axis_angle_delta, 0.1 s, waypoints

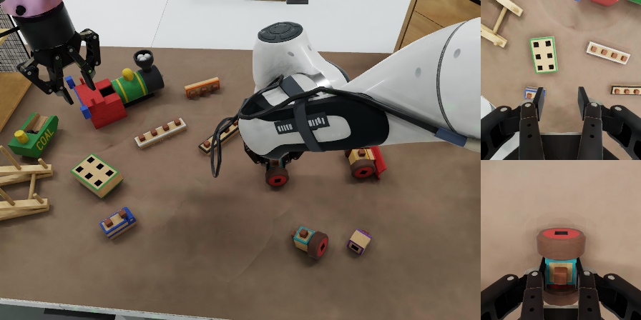R 498 -8 29, 0 0 -100, 18 -98 0, 32. L 480 356 251, 0 0 -100, 80 -60 0, 45. Camera -7 -2 703, 61 9 -79, 9 -100 -4

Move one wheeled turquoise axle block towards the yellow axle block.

right position: 0.0 -0.1 0.0; rotation: -0.15 0.46 -0.88 0.6; gripper: 4.6
left position: 0.0 0.0 0.0; rotation: 0.15 0.94 0.32 0.4; gripper: 4.5
